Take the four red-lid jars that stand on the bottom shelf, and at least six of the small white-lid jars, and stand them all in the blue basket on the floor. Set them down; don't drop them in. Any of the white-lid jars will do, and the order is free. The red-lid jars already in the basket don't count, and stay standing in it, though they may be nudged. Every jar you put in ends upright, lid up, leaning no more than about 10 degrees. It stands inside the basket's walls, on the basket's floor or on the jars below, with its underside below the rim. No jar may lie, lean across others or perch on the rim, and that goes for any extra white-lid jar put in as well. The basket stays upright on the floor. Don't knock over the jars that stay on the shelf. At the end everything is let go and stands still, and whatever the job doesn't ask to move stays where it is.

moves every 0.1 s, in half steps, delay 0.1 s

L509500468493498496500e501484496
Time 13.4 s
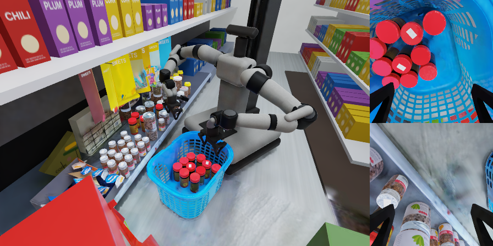C535 R480658495499600499555500417089e494583576 L531658419501600499555498416090e613598403

L535496386477488484500e502442489
R502500497 L574474288457478471500e507392486
L607432235446470466500e510362492
L617400256448470470500e511368505
L589410338463478480500e511406509
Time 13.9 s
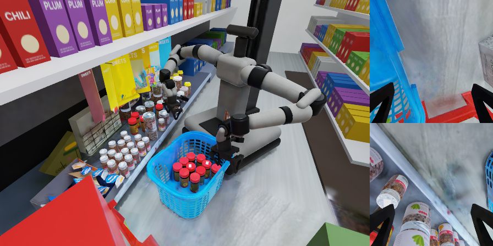C535 R480658495499600499555500417089e494583576 L547651379522594473563465431090e614582401

L542454434484490492500e506458506
L506490492
L501508506
L499504504
hold
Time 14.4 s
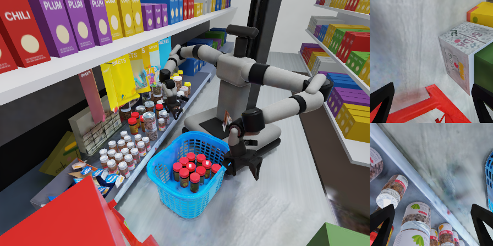C535 R480658495499600499555500417089e493583576 L555642364530588463565453441090e615571403

hold
R497498491496496499500e498504496 L498502503
R484496463486488500500e489512483 L498502503
R471492428474478499500e478522464
R470484401468466498500e468528443
R483476388468456493500e463526422
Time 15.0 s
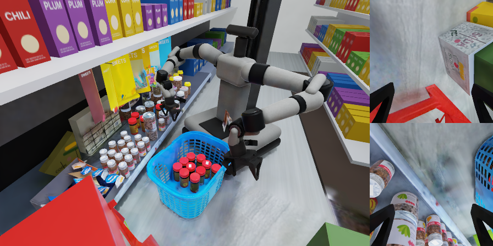C535 R476657486500599488564490424089e491586571 L555642364530588463565453441090e615571403

R495474391473450489500e460518408
R511472404482450488500e464506402
R519472424493454488500e472496405
R523476448499464490500e479490419
R514484468501478496500e488490449
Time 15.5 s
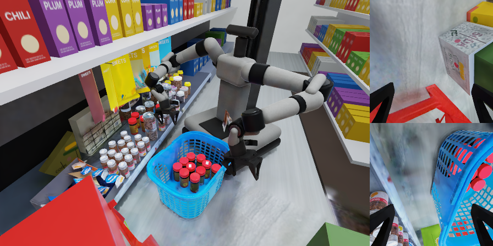C535 R477652464518595476586473457089e483589551 L555642364530588463565453440090e615571403

R508494488501490498500e496494478
hold
R498504506
R498502506
R498502506
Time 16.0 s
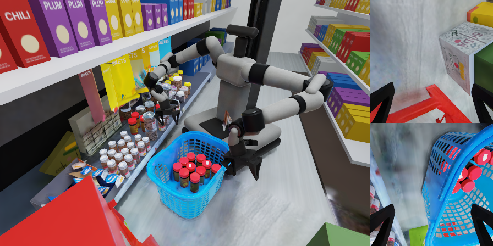C535 R479650461522595478588471463089e482588545 L555642364530588463565453440090e615571403

R498502506
R499502504
R499502504
R499502504
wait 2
R491502496501502503500e499502494
R462506484500504507500e498506482
R425508469500510514500e494510465
R401506453497516519500e494514448
R391504447498518521500e496516437
R391508451502520518500e498516427
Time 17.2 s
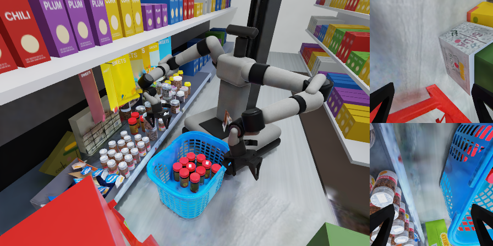C535 R462654457509597478587482455089e481590538 L555642364530588463565453440090e615571403

R403512457504520515500e502514422
R423516463507518512500e507510425
R442520471507518507500e508508431
R464520478507514504500e510506442
R481516485506510502500e509504453
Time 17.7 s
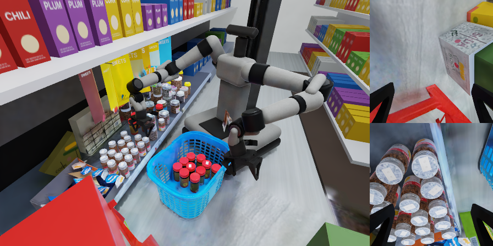C535 R440659451493599486579496439089e482593522 L555642364530588463565453440090e615571403

R492508490503506499500e507500468
R497500491e504500483
R497496493
R499496494
hold
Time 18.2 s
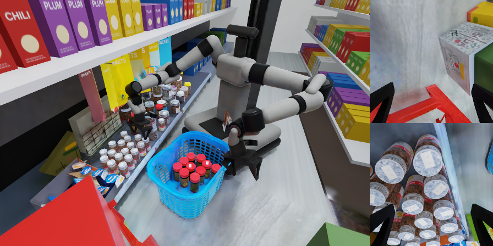C535 R438661449492599488577499436089e483593516 L555642364530588463565453440090e615571403

hold
hold
hold
hold
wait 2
R500500500500500500465
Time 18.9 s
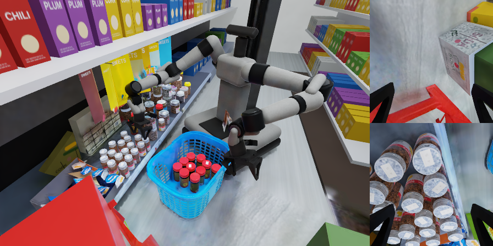C535 R438661449492599488577498436089e483593516 L555642364530588463565453440090e615571403

R500500500500500500465
R500500500500500500478
hold
hold
hold
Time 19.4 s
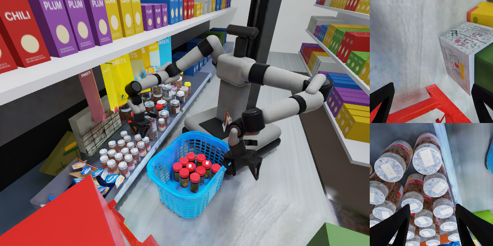C535 R438661449492599488577498436052e483593516 L555642364530588463565453440090e615571403

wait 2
R500504500
R498510499
R498520499501504503500
R499530497e500490500
R499540494499506504500e502490501
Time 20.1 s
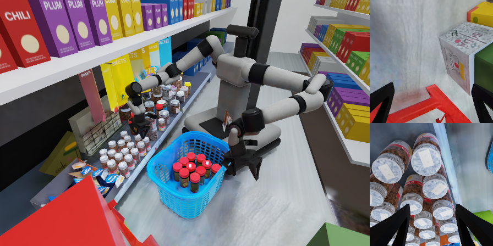C535 R438663448492599488577498436052e483594516 L555642364530588463565453440090e615571403

R494536498498506506500
R492522497498506506500
R496526502501506503500
R499526502
R499524502501504503500
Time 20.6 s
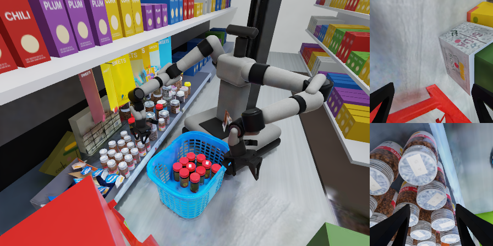C535 R438669447490599487574499433052e483594516 L555642364530588463565453440090e615571403

R497522501e502496501
R497518501e500494500
R498512499499502502500
R496506495
R497510498498504503500
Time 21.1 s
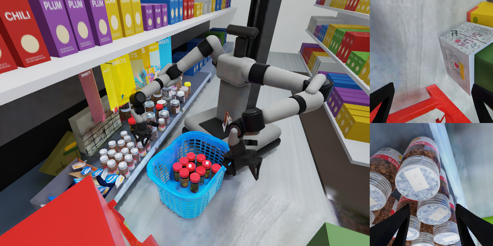C535 R438674448489599488573500432052e484595515 L555642364530588463565453440090e615571403

R498512499
R499508497
R497506501
R496504502
R496504502
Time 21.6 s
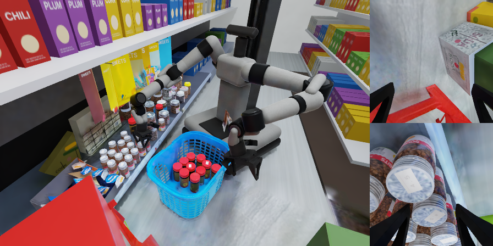C535 R439675446489598486572499431052e484596515 L555642364530588463565453440090e615571403

R496504502
R496502499
R497502501
R496502502
R495502504
R496502499
R496502499
R496502502
R493502503
R496502502
R496502502501500503460
R493502503501502503460
R497502501501500503460
R496502502501500503466
R497502501501500503466
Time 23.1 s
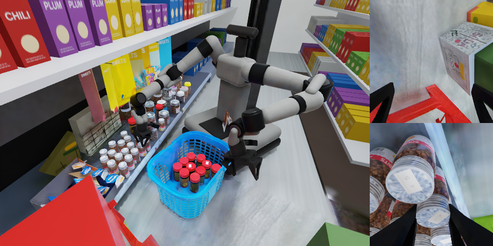C535 R439675446489598486572499431034e484596515 L555642364530588463565453440090e615571403

R497502501501500503466
R497502501
R497502501
R499496497
R504488493499498502490
R516470487495492497490
R524456482494488494490
R533436479493482493490
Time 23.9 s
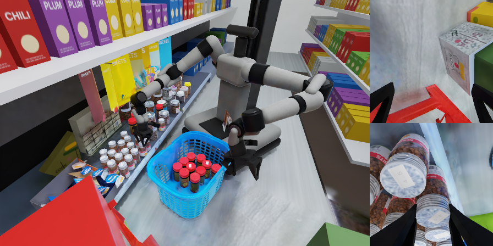C535 R441672445490598485575497433034e484595516 L555642364530588463565453440090e615571403

R538424479492478494490
R540418483492476494490
R537420491493476496490e493444517
R538420497494474498490e494440523
R534414499492472502490
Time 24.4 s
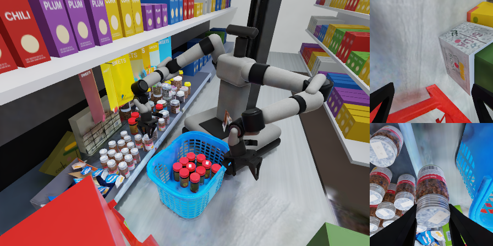C535 R452654440500597477586488450034e482587519 L555642364530588463565453440090e615571403

R517442499493484503490
R498482506
R493504507
R494506506
R495504504
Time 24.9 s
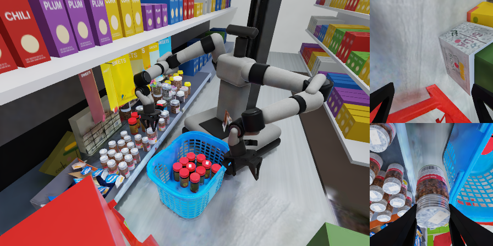C535 R456645439502597474591487460034e482581521 L555642364530588463565453440090e615571403

R495502504
R495502504
R497502505
R495502504
R494504506
R495504504
R495502504
R495502504
R496502502
R496502502
R496502502
R519498486501494503490e502500494
R575484444498478506490e506500473
R645468405495458511490e512502450
R704452381491444511490e518500433
R696450404489448512490e520498437
R628466448493464510490e515496459
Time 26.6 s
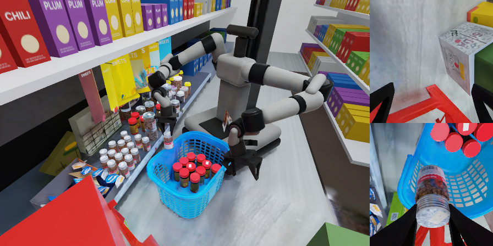C535 R484639422503596471599493486034e484582514 L555642364530588463565453440090e615571403

R552488484498484506490e507498483
hold
R494506506
R494504506
R494506506
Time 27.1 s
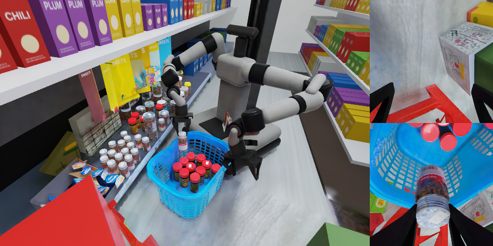C535 R496635417504595469600495498034e486583509 L555642364530588463565453440090e615571403

R494506506
R494506506
R494504506
R494504506
R494506506
R494506506
R495504504
R495504504
R495504504
R497532508503504502490e499514504
R507598522509508504490e502552508
R529674539515512503490e508598513
R558710553518512502490e518624517
R573684553515508503490e526614519
R559616537511504502490e523576513
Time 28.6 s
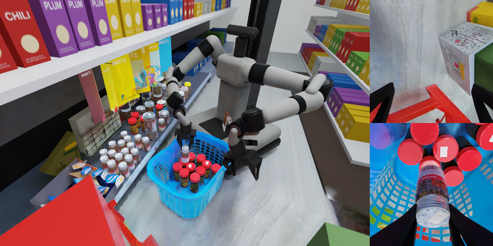C535 R502668426499598479600499491034e487598511 L555642364530588463565453440090e615571403

R528546512e511532505
R504504493
hold
hold
hold
hold
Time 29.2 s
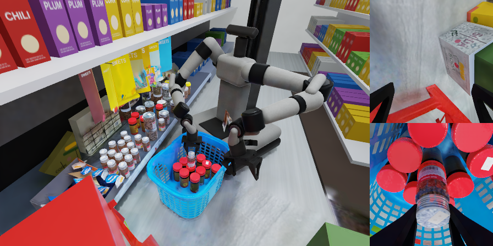C535 R508677429499598482600500490034e490607512 L555642364530588463565453440090e615571403

hold
hold
hold
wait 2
R502502501500500500539
R502502501500500500539
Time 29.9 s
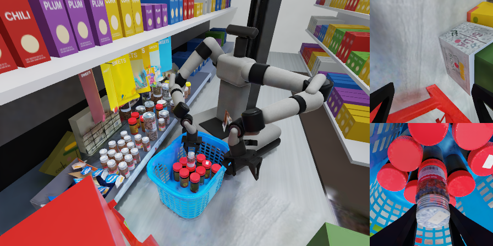C535 R508677429498598482599500489036e490607512 L555642364530588463565453440090e615571403

R500502500500500500535
R500500500500500500514
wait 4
R502492501500496500500
R502482501502492501500
R498464506504488505500
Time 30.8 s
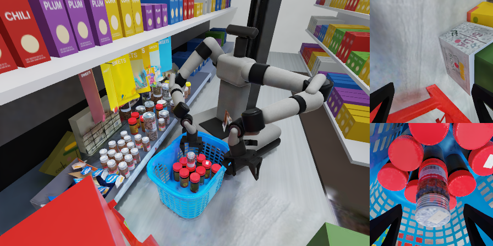C535 R507677429497598482599501490071e489605512 L555642364530588463565453440090e615571403

R496450509504482508500
R489432519507478512500e483422493
R486422529510476514500e483402493
R481414540513478516500
R476418547515480517500
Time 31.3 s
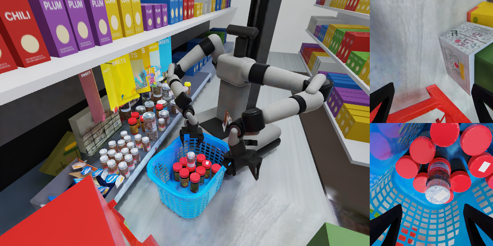C535 R506663432491599486599510506071e487590510 L555642364530588463565453440090e615571403

R474426557519484518500
R473428559519488518500e510386507
R481452536511492512500e510422507
R494476513
R504498505
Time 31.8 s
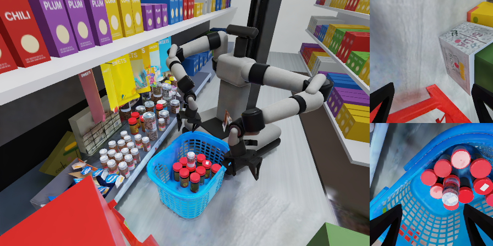C535 R500647443478598496596522518071e487569511 L555642364530588463565453440090e615571403

R505500503
R505500503
R505500503
R505500503
R505500503
R505500503
R503500502
hold
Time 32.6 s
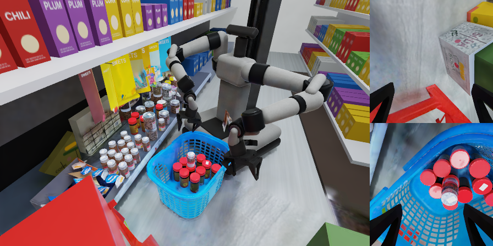C535 R500648443479598497596521518071e487569512 L555642364530588463565453440090e615571403

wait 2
R499500504499502497500e498502506
R493504510497508491500e490512522
R482508519492516483500e481528547
R464512529487522479500e474542572
R450520543486530478500e474550593
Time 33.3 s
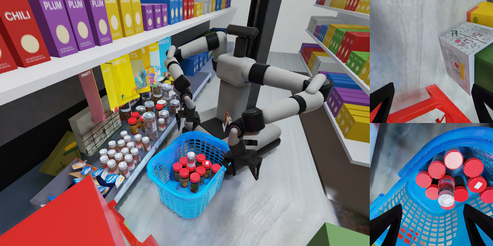C535 R500648446488599495599513512071e485573518 L555642364530588463565453440090e615571403

R442528558485534476500e481554608
R436534575486536478500e491552619
R430538590489538483500e503546625
R433542604493536488500e514538623
R437542609496532492500e524526615
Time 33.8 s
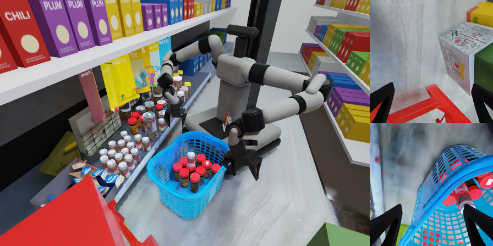C535 R486654462503599484599494484071e482584544 L555642364530588463565453440090e615571403

R449540613501528496500e529512604
R458534607503524499500e529502587
R469528590504516501500e527494568
R478520569506512502500e521492548
R487512542503508502500e513494528
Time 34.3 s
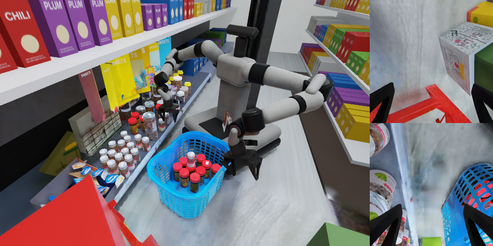C535 R476662487503599484593491465071e488587566 L555642364530588463565453440090e615571403

R491502513e506496513
R496500499
R494498494
R494498494
R493498496
R493498496
R493498496
R493498496
R493498496
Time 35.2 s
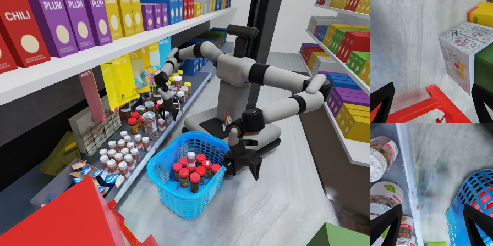C535 R475663491503599485593492463071e490586569 L555642364530588463565453440090e615571403

R495498497
R495498497
R497498498
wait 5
R488504507499504502500e503498509
R466512533494512506500e516490530
R446520567493520510500e529478550
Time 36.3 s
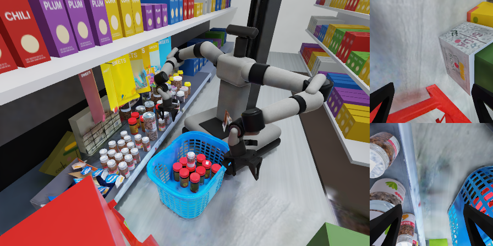C535 R472663491500598482592493461071e490585570 L555642364530588463565453440090e615571403

R445528593498520511500e534466557
R458526588500512507500e529462543
R479520560502504504500e519472525
R494510530e508486510
R503504507
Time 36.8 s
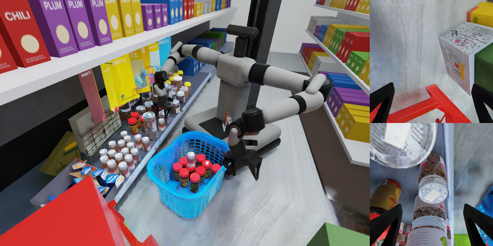C535 R461666507490598481587500451071e496579580 L555642364530588463565453440090e615571403

R506500499
R503502499
R504502498
R503502499
hold
hold
hold
R504502501
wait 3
R501520498499504502500e500508500
R498552499497510505500e502528501
